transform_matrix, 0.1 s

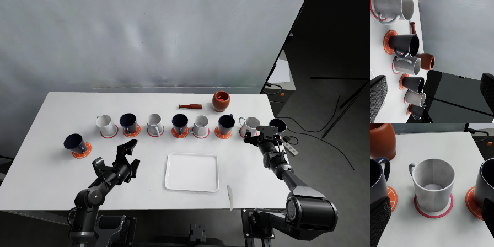R 361 -344 157, 85 -12 -52, -14 -99 0, 98. L 223 203 277, 87 -36 -33, 33 -5 94, 99. Camera -94 26 952, 55 -2 -84, -4 -100 0
right matrix: 0.514 -0.141 0.846 0.361 -0.077 -0.990 -0.119 -0.344 0.854 -0.004 -0.520 0.157; gripper: 0.098
left matrix: 0.357 0.332 0.873 0.223 0.931 -0.055 -0.360 0.203 -0.072 0.942 -0.329 0.277; gripper: 0.099

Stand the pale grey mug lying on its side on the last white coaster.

right matrix: 0.531 -0.132 0.837 0.306 -0.078 -0.991 -0.107 -0.334 0.844 -0.009 -0.536 0.199; gripper: 0.099
left matrix: 0.358 0.331 0.873 0.223 0.931 -0.056 -0.360 0.203 -0.071 0.942 -0.328 0.277; gripper: 0.100
